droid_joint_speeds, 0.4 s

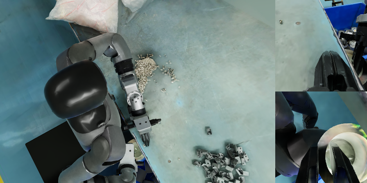R joints 47 -8 -19 -17 -20 -22 71, 31 -146 -59, 31 60 -74, 88 -47 -1, 13. L joints -59 18 -93 -8 -47 13 -3, 95 -168 8, -22 -88 -43, -97 24 0, 0. Camera 39 -204 1212, 9 17 -98, 87 -48 0

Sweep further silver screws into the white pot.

[0.01, 0.01, 0.00, 0.00, -0.01, -0.01, -0.01, 1.00, 0.04, -0.03, -0.04, -0.11, 0.01, 0.08, 0.14, 1.00]
